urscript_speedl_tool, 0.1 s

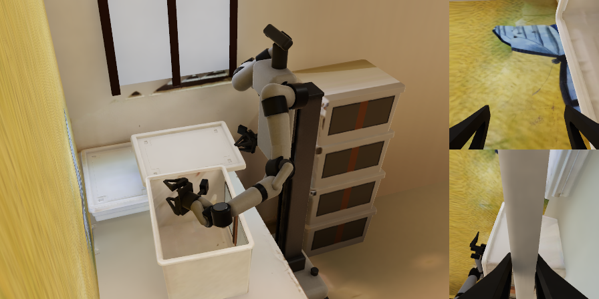R 55 1201 1780, -85 -2 -53, -11 98 14, 20. L -195 1027 1250, -78 9 62, 6 100 -7, 71. Camera 1381, 0 56 83, 100 0 0

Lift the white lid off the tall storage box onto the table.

speedl(in_tool([-0.025, 0.037, -0.046, -0.02, 0.02, 0.04]), a=5) # right
rq_move(255) # right
speedl(in_tool([0.000, 0.000, 0.000, 0.00, 0.00, 0.00]), a=5) # left
rq_move(51) # left
